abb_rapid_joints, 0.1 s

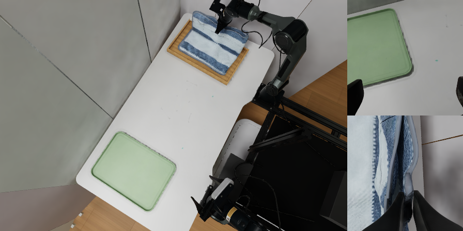R joints -17 103 -80 -22 53 -7, 386 -497 190, 23 -36 -90, -5 -93 36, 9. L joints -2 2 -29 -8 70 14, 96 279 257, 77 -15 -62, -25 -97 -7, 100. Camera 221 282 1088, 14 -23 -96, -87 -50 0
T_ROB_R: MoveAbsJ [-17.1,102.7,-80.2,-22.1,53.1,-6.6], vmax, fine, tool0;
T_ROB_R: g_MoveTo 9.0;
T_ROB_L: MoveAbsJ [-1.7,2.0,-28.6,-7.6,70.0,14.2], vmax, fine, tool0;
T_ROB_L: g_MoveTo 99.8;

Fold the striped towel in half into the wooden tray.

T_ROB_R: MoveAbsJ [-11.0,102.1,-75.3,-25.5,50.6,2.1], vmax, fine, tool0;
T_ROB_R: g_MoveTo 0.0;
